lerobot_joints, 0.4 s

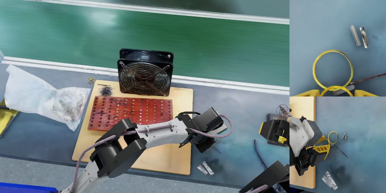R joints -49 99 96 -90 -40 -42, 279 -385 226, 47 46 -76, 0 -86 -52, 94. L joints -54 133 101 -29 0 -1, 335 -215 26, 30 -39 -87, -79 -61 0, 25. Camera -116 -44 968, 54 7 -84, 13 -99 0
{"right_j1.pos": -49.1, "right_j2.pos": 99.4, "right_j3.pos": 96.0, "right_j4.pos": -89.7, "right_j5.pos": -40.4, "right_j6.pos": -41.8, "right_grip.pos": 100, "left_j1.pos": -53.6, "left_j2.pos": 132.7, "left_j3.pos": 100.6, "left_j4.pos": -28.6, "left_j5.pos": -0.3, "left_j6.pos": -0.8, "left_grip.pos": 27}

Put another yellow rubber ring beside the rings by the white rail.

{"right_j1.pos": -49.1, "right_j2.pos": 99.4, "right_j3.pos": 96.0, "right_j4.pos": -89.7, "right_j5.pos": -40.4, "right_j6.pos": -41.8, "right_grip.pos": 100, "left_j1.pos": -53.5, "left_j2.pos": 127.1, "left_j3.pos": 101.2, "left_j4.pos": -32.8, "left_j5.pos": -0.2, "left_j6.pos": -0.7, "left_grip.pos": 19}
